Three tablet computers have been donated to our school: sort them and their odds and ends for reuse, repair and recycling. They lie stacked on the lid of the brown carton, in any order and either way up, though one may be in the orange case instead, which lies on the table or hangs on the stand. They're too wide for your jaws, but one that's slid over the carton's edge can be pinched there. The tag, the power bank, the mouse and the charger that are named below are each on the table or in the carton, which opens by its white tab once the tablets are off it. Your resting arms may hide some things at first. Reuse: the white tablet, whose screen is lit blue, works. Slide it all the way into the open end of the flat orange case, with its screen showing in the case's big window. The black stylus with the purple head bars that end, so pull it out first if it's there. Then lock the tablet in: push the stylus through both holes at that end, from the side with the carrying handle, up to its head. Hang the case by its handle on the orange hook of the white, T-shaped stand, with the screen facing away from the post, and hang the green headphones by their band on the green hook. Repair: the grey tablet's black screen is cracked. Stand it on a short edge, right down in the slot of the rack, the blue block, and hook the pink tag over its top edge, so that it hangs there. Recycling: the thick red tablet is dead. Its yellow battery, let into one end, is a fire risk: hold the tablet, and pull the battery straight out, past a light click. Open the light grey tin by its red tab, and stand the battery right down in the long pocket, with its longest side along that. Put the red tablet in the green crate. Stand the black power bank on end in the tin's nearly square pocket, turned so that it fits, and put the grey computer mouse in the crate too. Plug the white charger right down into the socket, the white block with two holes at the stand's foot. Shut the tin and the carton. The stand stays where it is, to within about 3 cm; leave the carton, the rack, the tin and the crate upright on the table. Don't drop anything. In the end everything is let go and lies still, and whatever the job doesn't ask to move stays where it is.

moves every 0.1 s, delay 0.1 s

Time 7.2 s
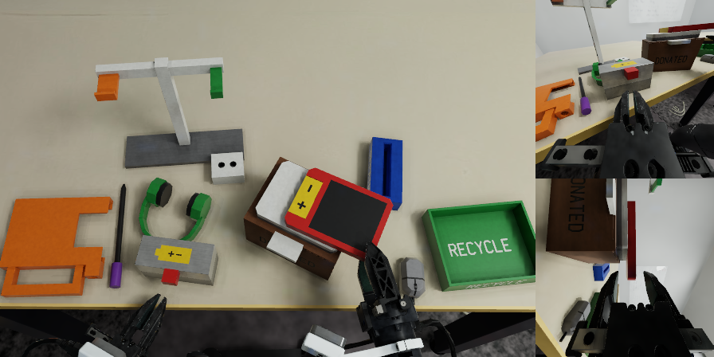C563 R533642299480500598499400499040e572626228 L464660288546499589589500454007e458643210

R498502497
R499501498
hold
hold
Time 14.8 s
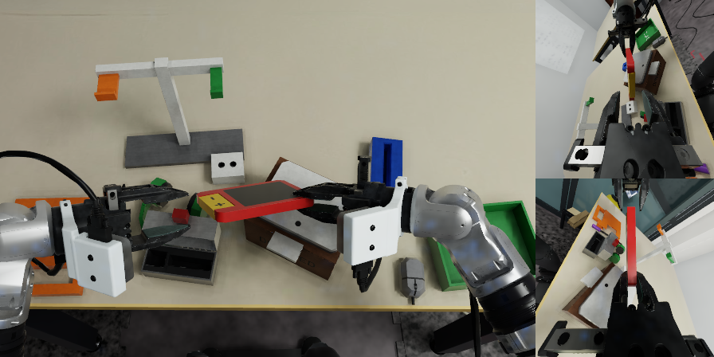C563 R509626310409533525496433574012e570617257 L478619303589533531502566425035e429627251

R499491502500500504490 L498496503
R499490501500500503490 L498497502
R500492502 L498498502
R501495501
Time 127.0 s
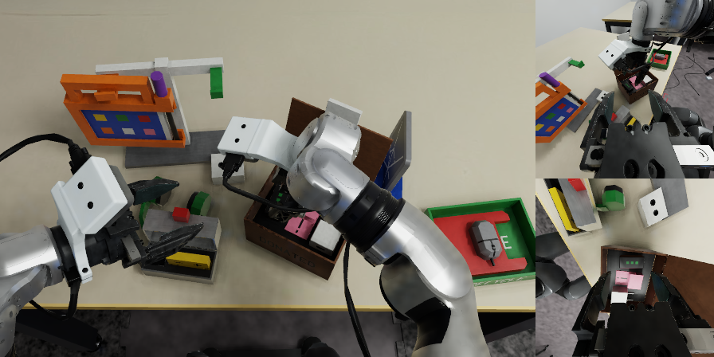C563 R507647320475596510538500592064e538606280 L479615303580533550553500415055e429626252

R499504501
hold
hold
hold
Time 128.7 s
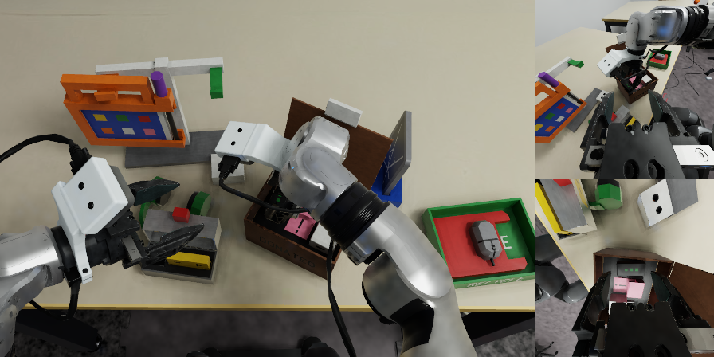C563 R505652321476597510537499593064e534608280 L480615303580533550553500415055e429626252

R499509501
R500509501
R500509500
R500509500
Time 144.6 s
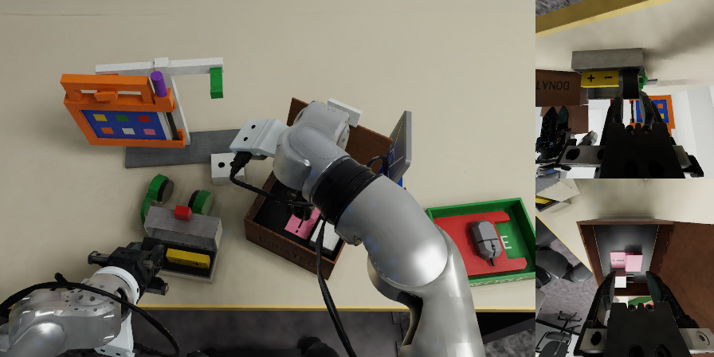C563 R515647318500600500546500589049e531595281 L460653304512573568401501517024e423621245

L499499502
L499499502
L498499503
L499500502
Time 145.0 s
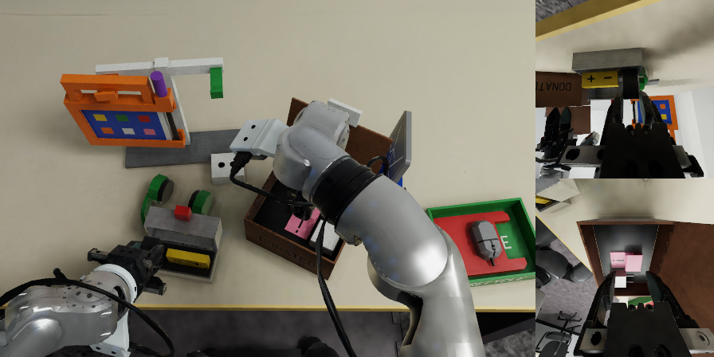C563 R515647318500600500546500589049e531595281 L460653304514573567402501519024e423621245

L499501502
L499502501
L500504501
L500506500
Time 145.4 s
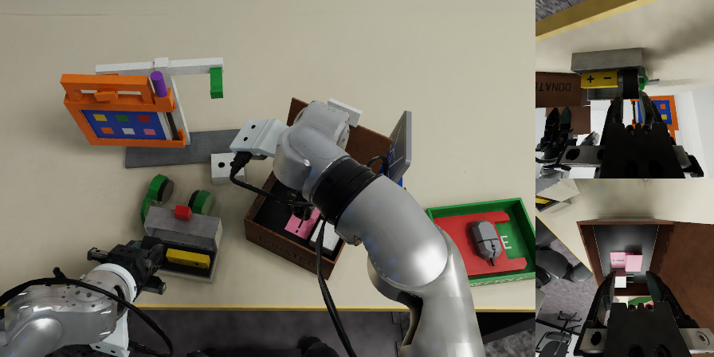C563 R515647318500600500546500589049e531595281 L460654305514573567402500519024e423621245

L500508500
L500508500
L500508501
L500509500
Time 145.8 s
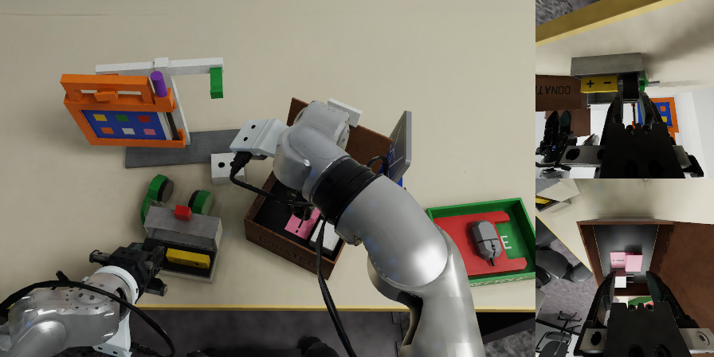C563 R515647318500600500546500589049e531595281 L460656305513573567402500519024e424622244

L500508500
L500508500
L501509500
L501509500
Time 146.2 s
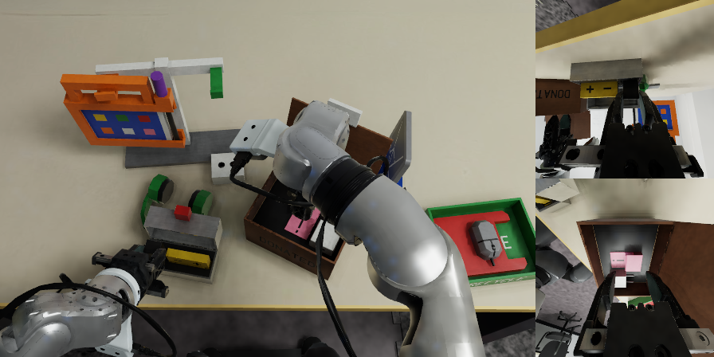C563 R515647318500600500546500589049e531595281 L460658305513573568402500519024e424623244

L500506500
L500500500500500500490
L500500500
hold
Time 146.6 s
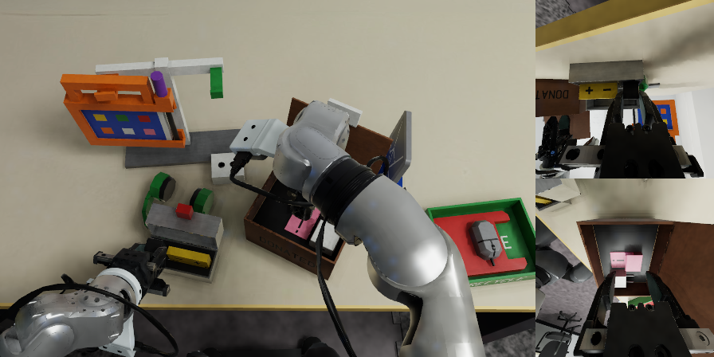C563 R515647318500600500546500589049e531596281 L460658305513572569402500519024e424624244

hold
R501505500 L501500501500500500514
R501510501501501501500 L502500503500500500509
R501514501 L502500503500500500507
R499513500 L504501500
R499511499 L503493498
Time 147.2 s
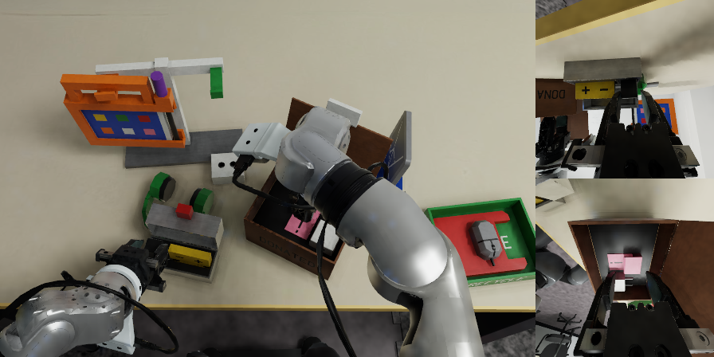C563 R516651318500600501547499588049e531598281 L460658307512571569402499518032e424623245

R499510499 L503485498
R499509499 L504481498
R499506499 L502486499
R499505500 L502489499
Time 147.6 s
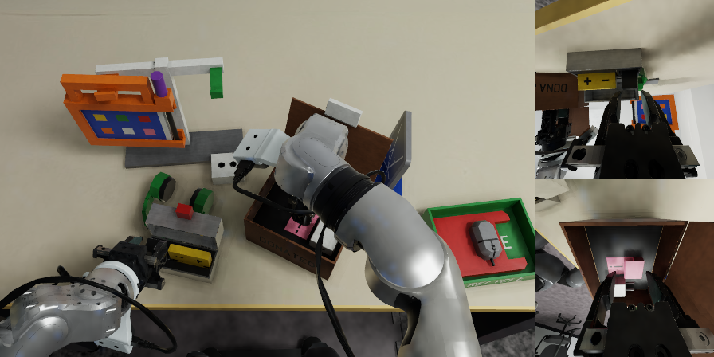C563 R516654318500600502547499588049e531599281 L460653306513572569402499519032e424621246

R500505499 L501489499
R500505499 L501488500
R500505499 L501490499
R500505499 L501490500
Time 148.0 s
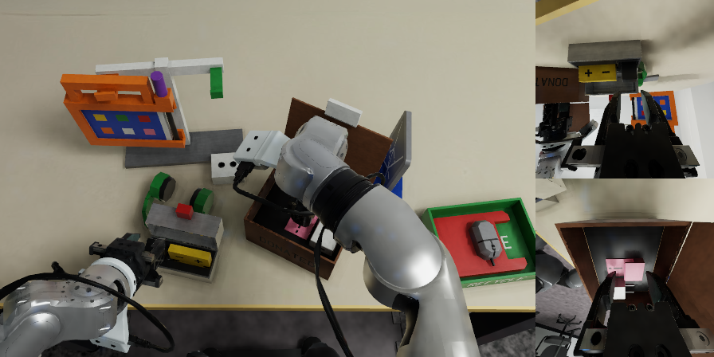C563 R516654318500600502547499588049e531600281 L460650306513572569402499519032e423620246

R499505499 L501490499
R500505499 L501490500
R500503499 L501494499
R500503499 L501496500
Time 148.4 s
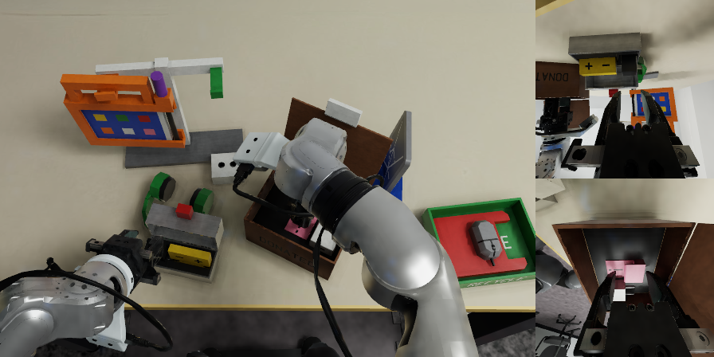C563 R516656318500600501547499588049e531600281 L460647306513572569402500519032e423618247

R500502499499500500460 L501498500
R500502499499500500460
R500502499499500500464
R500501499500500500470
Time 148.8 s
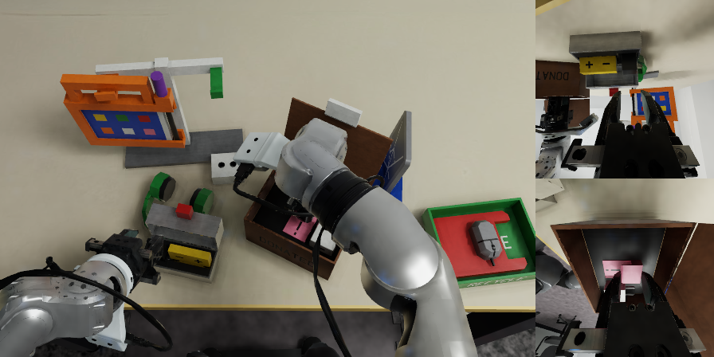C563 R516656318499600501547499588030e531601281 L460647306513572569402500519032e423618247

R500501499500500500470
R500501499500499500470
hold
hold
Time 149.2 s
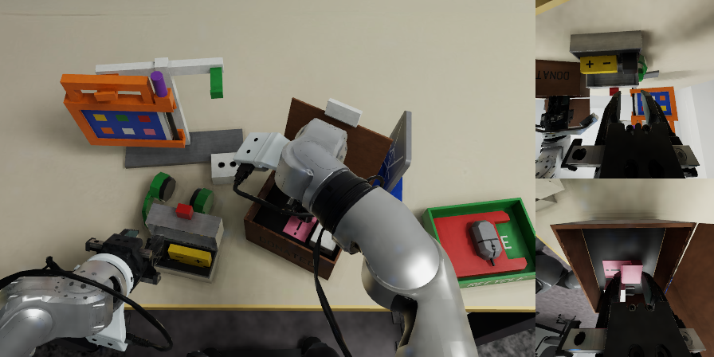C563 R516656318499600501547499588030e531601281 L460647306513572569402500519032e423618247

hold
hold
R500488499 L504497498494499493523
R500476499 L508495497488497485523
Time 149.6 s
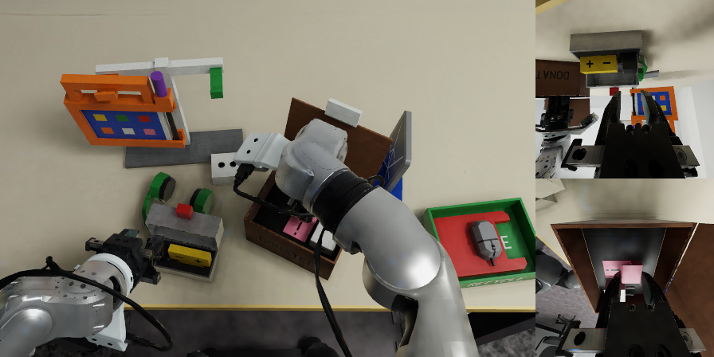C563 R516655318499600501547499588030e531599281 L461646306515572568402502519041e423617248

R500465500 L513492495479495475514
R500462501 L516491493473494469500
R495464502506495505490 L519489492469493465500
R490466503512490510490 L520489491467494463500
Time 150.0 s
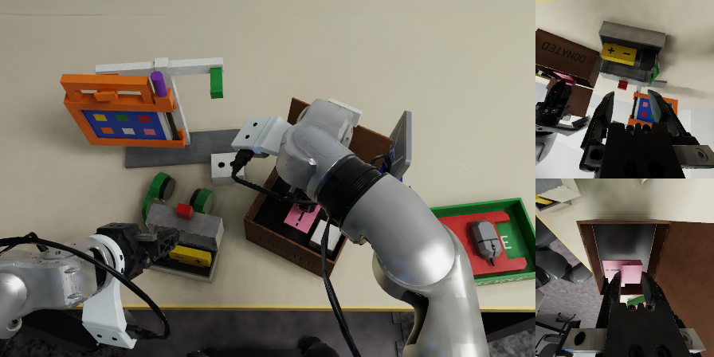C563 R516644318498600502545499589030e535594281 L466642305535579550407537508055e423615251

R485470499520480513490 L520489491467494463500
R479474494526471513490 L521488491467494463500
R479478489530467512490 L522487491468494463500
R478477489533465512490 L522486492468494462500
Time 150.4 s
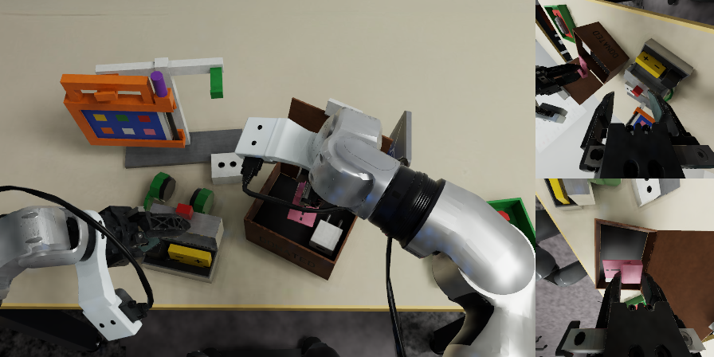C563 R514638316479594526519478596030e552594277 L473638302569569524435573477055e425614254

R477476489534464512490 L521484493469494462500
R478474490534463512490 L521482494469494462500
R478473491535463512490 L520482494469494463500
R479473491536464512490 L519482495468493463500
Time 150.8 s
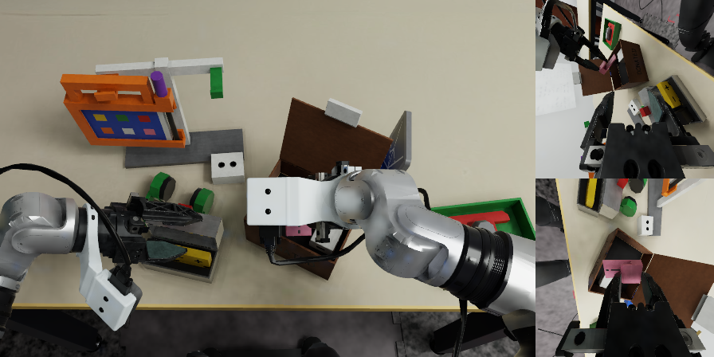C563 R511634312457580541492451587030e564599269 L480633300589543512468580450055e427618255

R478473489536464512490 L518482496468493463500
R479472488536464511490 L519481496469494463500
R480472487536463511490 L517482497474495468500
R483474487535464511490 L514485497478496473500
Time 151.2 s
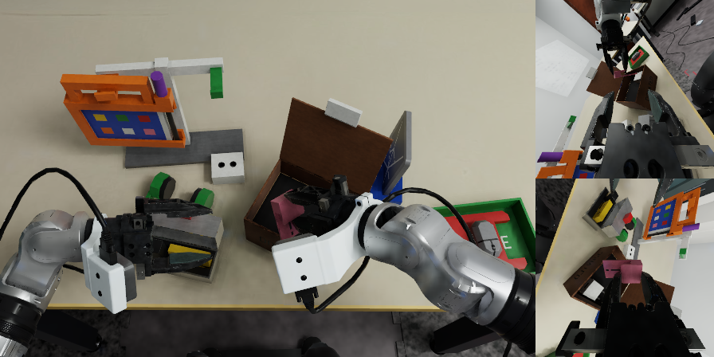C563 R505629308430556544472421554030e572602260 L486628299599507511504564423055e428624253

R487476487535465510490 L510489498484497481500
R489479485534466510490 L508492498489498486500
R490481484533466509490 L505495499494500493500
R491483484532466509490 L503498499497500496500
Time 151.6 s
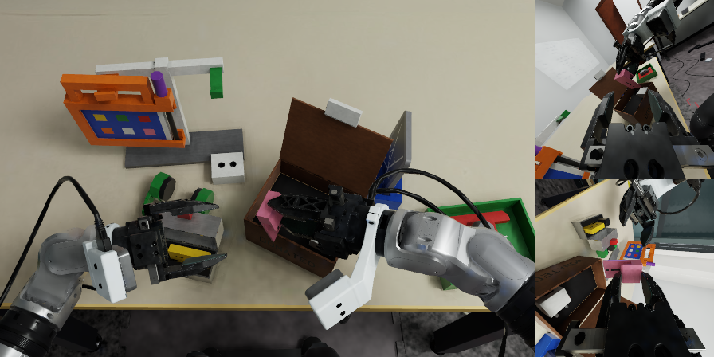C563 R501623303409530528471405507030e572605259 L488625299598491515517551416055e429627251

R492484484532467509490 L502500499
R494484485531467509490 L502499499
R497487487527473507490 L502500499
R499489491522478506490 L502500499
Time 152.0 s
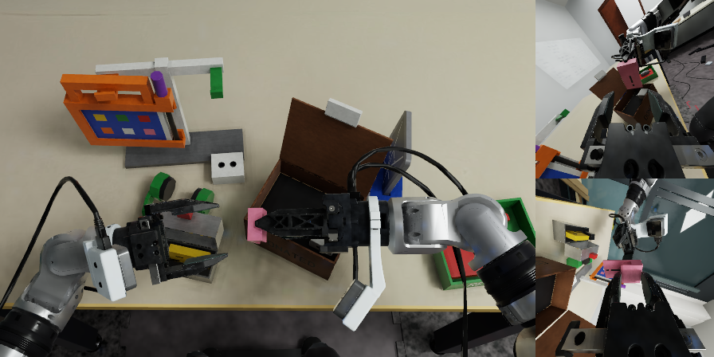C563 R497618297401513497489407464030e568608264 L488625299598491515518550415055e429627251

R500491495516486504490
R499492497511490503490
R501493499506495502490
R500493500503498502490
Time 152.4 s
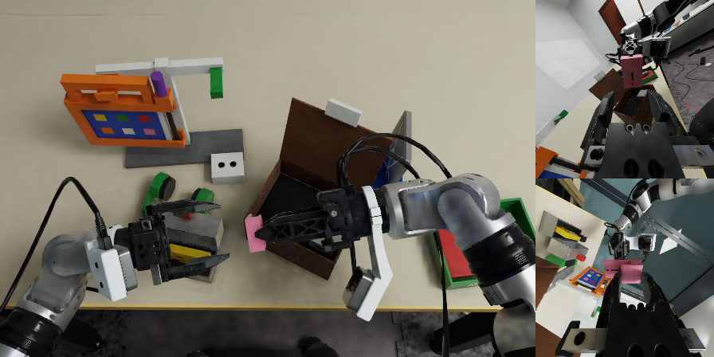C563 R497618295402512485497413451030e565609267 L488625299598490515518550415055e430627251

R500494500
R499493500
R499493500
R499494500
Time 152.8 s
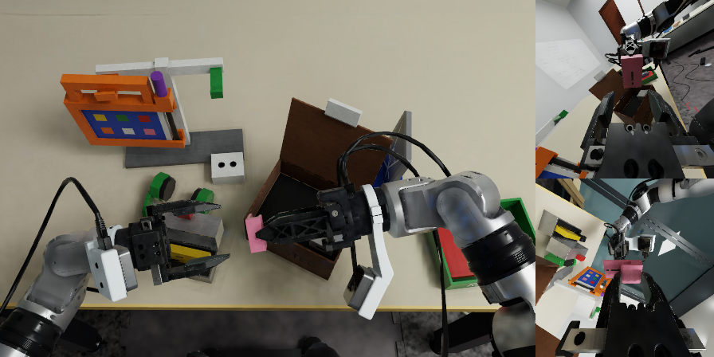C563 R498618296402512485497413451030e564609268 L488625299598490515518550415055e430627251

R499494500
R499496500
R500498500
hold
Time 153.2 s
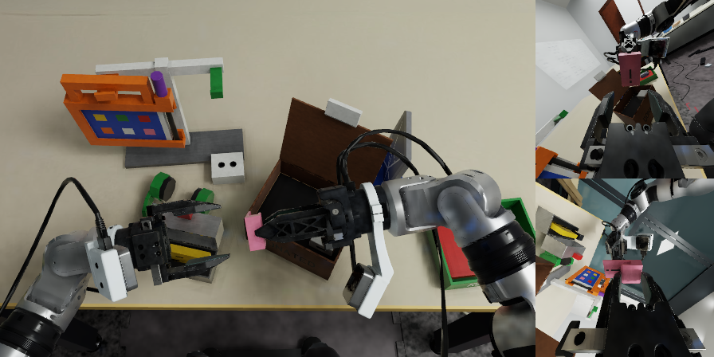C563 R497616296402511485498413450030e564609268 L488625299598490515518550415055e430627251

hold
L508500501
L515500501499500501500
L515501500
L514500500
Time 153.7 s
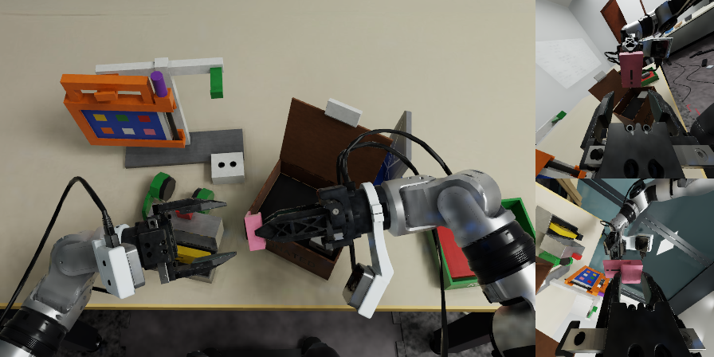C563 R497616296402510485499413450030e564609268 L491625299598490516519548414055e431628252

L513499500
L513499500
L509499499
L508499500
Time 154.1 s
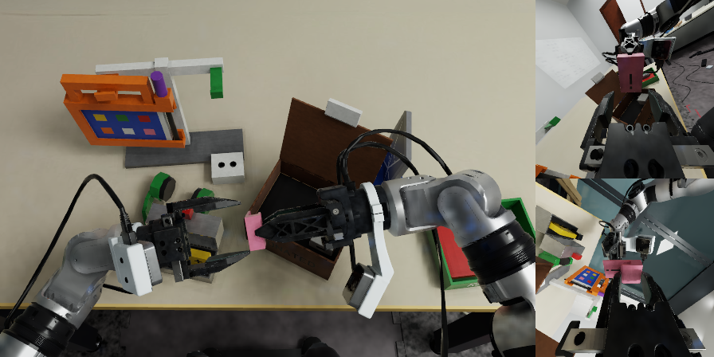C563 R497616296402510485499413450030e564609268 L495625300598490516519548414055e432628253

L509499500
L510499500
L510499500
L508499499
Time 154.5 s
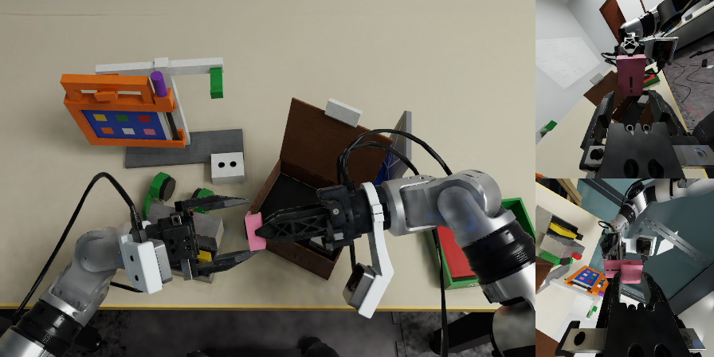C563 R497616296402510485499413450030e564609268 L497624300598490516519548414055e432629254

L506499499
L503499499
L502499499501501501460
L502499499501501501460
